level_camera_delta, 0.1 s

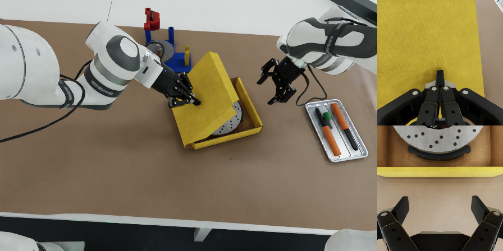R 294 769 561, -41 91 -12, -29 0 96, 87. L 48 690 466, 77 62 -17, -23 1 -97, 0. Camera 837, 3 87 49, 100 -4 0

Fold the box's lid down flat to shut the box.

R500500500500500500501 L505507503499500500500
